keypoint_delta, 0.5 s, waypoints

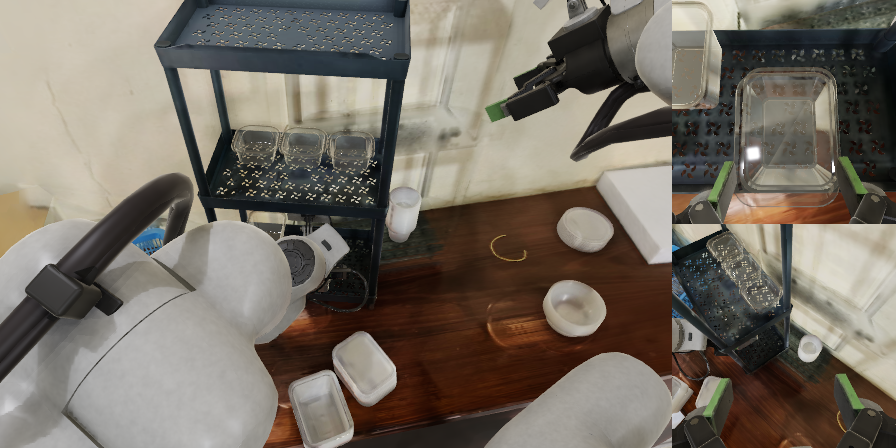R 246 404 590, -56 71 43, 61 0 79, 90. L -51 826 576, 3 84 54, 100 0 -5, 89. Camera 925, 0 76 65, 100 0 0

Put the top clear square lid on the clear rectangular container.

R500500500497500496503500504 L502497504493498502513501502
